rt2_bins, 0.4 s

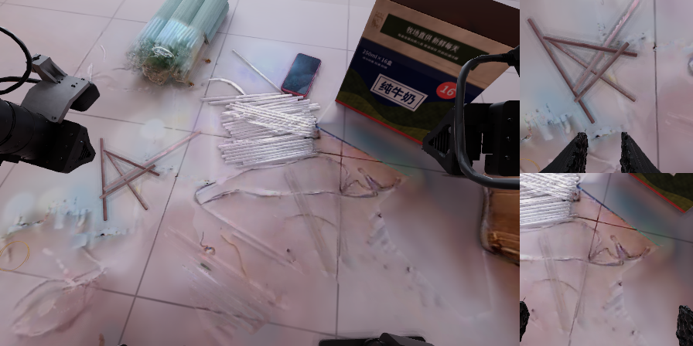R 274 -265 312, 50 1 -87, -1 -100 -2, 94. L 329 268 212, 30 -1 -96, -30 -95 -8, 23. Camera 119 -1 570, 43 -3 -90, -3 -100 2

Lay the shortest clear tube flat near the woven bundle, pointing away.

0 128 128 128 128 128 128 0 156 127 64 135 168 40 191
